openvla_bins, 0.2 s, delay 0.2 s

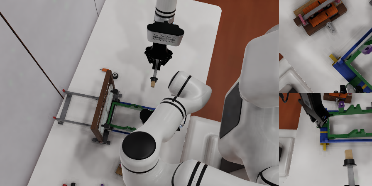R 58 -92 924, -7 68 73, -98 -19 8, 10. L 90 107 908, -5 36 93, -53 -80 28, 22. Camera 949, 0 -37 -93

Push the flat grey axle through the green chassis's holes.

128 128 128 128 128 128 0 122 132 117 135 142 152 91
